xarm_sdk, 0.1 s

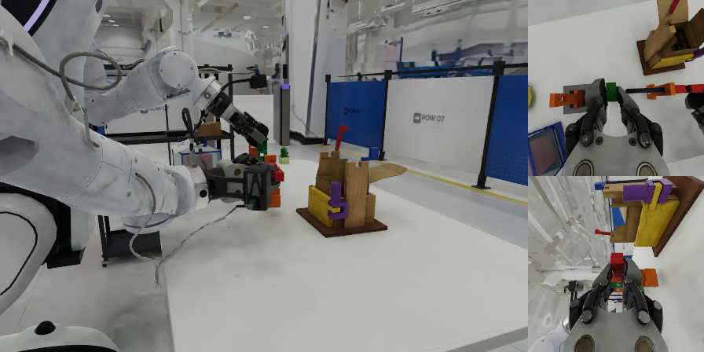R 400 -141 110, 98 21 2, 1 4 -100, 18. L 444 45 152, 74 -21 -64, -25 -97 3, 15. Camera 161 -746 267, 33 91 -24, 94 -34 0
right.set_servo_cartesian([400.4, -141.2, 109.9, -88.7, 1.9, -77.7])
right.set_gripper_position(146)
left.set_servo_cartesian([443.9, 45.1, 152.2, 177.4, -50.2, -12.5])
left.set_gripper_position(125)

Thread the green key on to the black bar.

right.set_servo_cartesian([399.3, -139.0, 110.6, -88.7, 1.8, -77.8])
right.set_gripper_position(0)
left.set_servo_cartesian([443.1, 45.2, 152.0, 177.1, -50.1, -12.3])
left.set_gripper_position(0)
